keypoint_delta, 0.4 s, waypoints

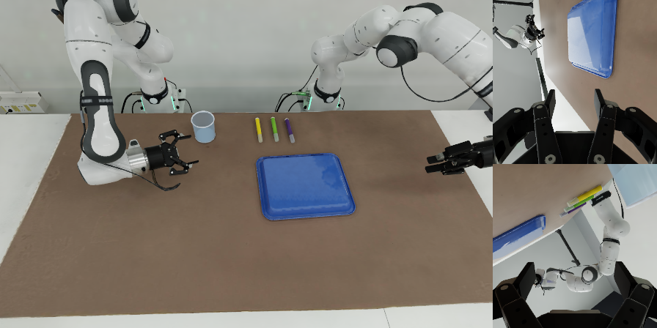R -165 756 601, 87 21 45, -30 -50 81, 88. L 560 670 481, -91 41 1, 41 91 1, 53. Camera 875, 1 81 58, 100 -2 0

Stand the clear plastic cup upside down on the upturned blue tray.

R433508580508455530455555524 L500500497496494499501501501
